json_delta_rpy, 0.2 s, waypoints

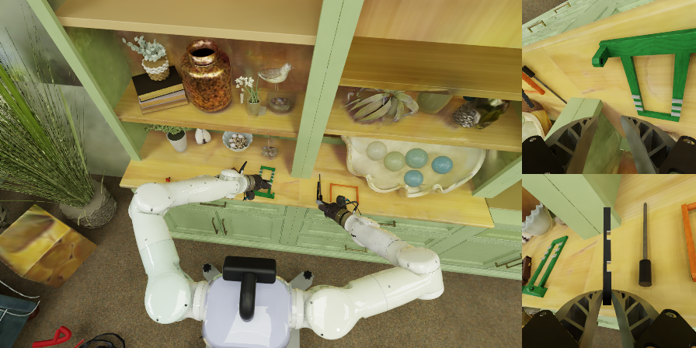R 514 -274 49, 69 50 -52, 15 -80 -58, 7. L 570 -24 97, 46 -54 -70, 44 83 -35, 22. Camera -100 -33 1222, 54 3 -84, 7 -100 1

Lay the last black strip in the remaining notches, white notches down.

{"right": {"position": {"x": -1.6, "y": 26.3, "z": -1.6}, "rotation": {"roll": 3.6, "pitch": -1.5, "yaw": 0.9}, "grip": 0.00}, "left": {"position": {"x": -5.6, "y": -27.0, "z": 2.5}, "rotation": {"roll": -3.1, "pitch": 0.1, "yaw": 1.5}}}
